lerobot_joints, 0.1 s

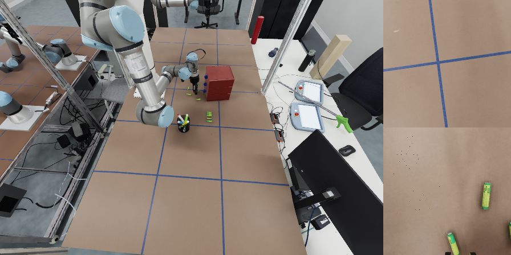R joints 26 -57 101 -92 101 -106, 402 -121 81, 12 -2 -99, 5 100 -1, 27. L joints -87 -85 -109 -90 -133 -3, 479 746 289, 12 2 -99, -17 -99 -4, 88. Camera 431 -1133 1009, -4 58 -82, 100 6 0
{"right_j1.pos": 26.2, "right_j2.pos": -57.0, "right_j3.pos": 101.3, "right_j4.pos": -91.8, "right_j5.pos": 100.5, "right_j6.pos": -106.3, "right_grip.pos": 30, "left_j1.pos": -87.5, "left_j2.pos": -84.8, "left_j3.pos": -109.1, "left_j4.pos": -90.5, "left_j5.pos": -133.3, "left_j6.pos": -2.9, "left_grip.pos": 100}

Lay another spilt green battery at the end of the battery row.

{"right_j1.pos": 22.7, "right_j2.pos": -43.9, "right_j3.pos": 87.0, "right_j4.pos": -89.5, "right_j5.pos": 96.5, "right_j6.pos": -103.1, "right_grip.pos": 30, "left_j1.pos": -87.5, "left_j2.pos": -84.8, "left_j3.pos": -109.1, "left_j4.pos": -90.5, "left_j5.pos": -133.3, "left_j6.pos": -2.9, "left_grip.pos": 100}
